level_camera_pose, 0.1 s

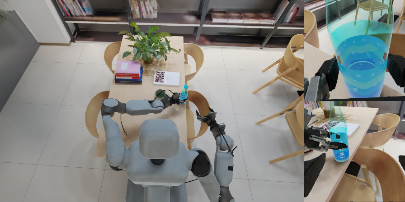R 357 1105 591, -24 27 93, 97 2 25, 100. L 255 1196 758, 78 37 51, 55 0 -84, 58. Camera 1271, -1 86 51, 100 2 0
R589776398476527593597502525100 L564799440578537551555500416058

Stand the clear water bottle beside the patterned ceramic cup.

L564798439578537551555500416017
